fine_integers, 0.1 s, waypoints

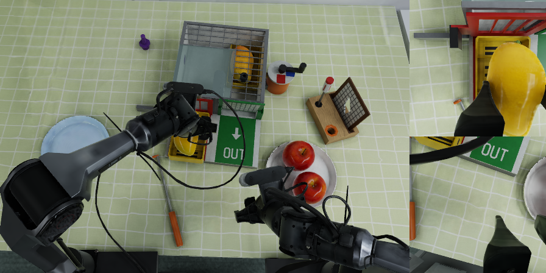R 149 -119 116, 41 12 -91, 28 -96 0, 43. L 324 55 103, 30 -2 -95, -10 -99 -1, 61. Camera -6 0 850, 38 2 -92, 4 -100 0
14927,-11858,11575,-29772,-4180,-6616,4295,32399,5459,10314,30918,-1575,4841,6067

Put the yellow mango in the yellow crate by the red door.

14954,-11850,11588,-29785,-4200,-6621,4232,32478,5374,10340,30860,-1517,4917,5062
